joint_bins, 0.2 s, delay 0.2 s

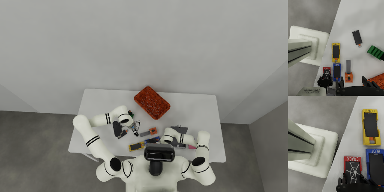R joints 47 105 -146 -98 49 78 -28, 198 -42 17, -4 16 -99, 96 27 1, 39. L joints -70 -56 136 112 -101 -71 -180, 273 118 249, 5 -16 -99, 96 29 0, 53. Camera -90 48 1405, 48 1 -87, 0 -100 -1

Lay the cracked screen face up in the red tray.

128 128 129 129 129 128 127 208 141 128 135 132 141 138 125 225
